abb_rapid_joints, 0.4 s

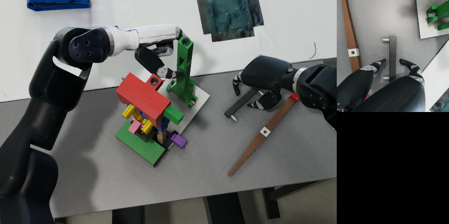R joints -47 -42 42 18 -18 -14 38, 476 -178 21, -17 20 -96, 81 59 -1, 27, tips 20 91 173, 21 138 190, 2 93 123, -16 98 125, -34 101 121. L joints -70 20 -41 46 -16 -7 -52, 501 -43 184, -60 -63 -49, 71 -70 3, 15, tips 11 94 168, 13 132 178, 20 94 118, 37 92 111, 53 94 119. Camera 182 26 1018, 27 -3 -96, -11 -99 0
T_ROB_R: MoveAbsJ [-46.8,-42.0,42.1,17.6,-18.5,-14.1,37.7], vmax, fine, tool0;
T_ROB_R: g_MoveTo 27.4;
T_ROB_R: Set_thumb [19.8,91.3,173.0];
T_ROB_R: Set_index [21.0,138.3,189.7];
T_ROB_R: Set_middle [1.7,92.9,122.9];
T_ROB_R: Set_ring [-16.2,98.4,124.7];
T_ROB_R: Set_little [-34.2,100.8,120.9];
T_ROB_L: MoveAbsJ [-70.0,19.9,-40.9,46.3,-15.5,-7.4,-52.2], vmax, fine, tool0;
T_ROB_L: g_MoveTo 14.5;
T_ROB_L: Set_thumb [11.0,94.3,168.1];
T_ROB_L: Set_index [13.5,131.8,178.4];
T_ROB_L: Set_middle [20.0,93.8,117.8];
T_ROB_L: Set_ring [37.0,92.0,110.6];
T_ROB_L: Set_little [53.1,93.9,118.6];

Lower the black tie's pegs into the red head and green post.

T_ROB_R: MoveAbsJ [-46.4,-41.4,42.5,19.3,-19.3,-15.1,36.2], vmax, fine, tool0;
T_ROB_R: g_MoveTo 24.1;
T_ROB_R: Set_thumb [19.8,90.8,173.2];
T_ROB_R: Set_index [21.0,138.5,189.8];
T_ROB_R: Set_ring [-16.2,98.4,124.5];
T_ROB_L: g_MoveTo 0.0;
T_ROB_L: Set_thumb [11.0,94.1,168.2];
T_ROB_L: Set_index [13.4,131.4,178.3];
